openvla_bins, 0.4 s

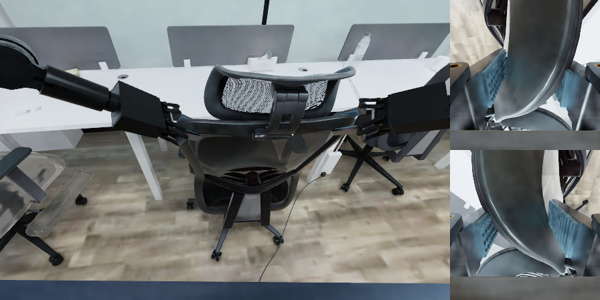R 323 -75 553, -65 9 76, -30 89 -36, 46. L -85 -55 533, 62 17 77, -31 -85 44, 39. Base. Camera 579, 2 -71 -70

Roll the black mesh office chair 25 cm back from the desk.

129 135 122 125 128 130 114 129 134 122 126 128 126 93 128 128 128
